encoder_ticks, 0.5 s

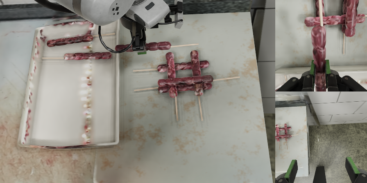R joints -3 -63 -8 -160 -3 126 -5, 350 -315 551, 48 1 -88, 0 -100 -1, 91. L joints 7 36 -19 -123 29 156 54, 541 118 119, 3 0 -100, -100 -5 -3, 21. Camera -8 5 856, 48 14 -86, 6 -99 -12
2019,1333,1957,230,2011,3478,1996,91,2126,2460,1833,653,2380,3826,2660,21

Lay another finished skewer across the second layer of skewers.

2019,1333,1957,230,2011,3478,1996,91,2052,2514,1825,734,2360,3774,2601,0
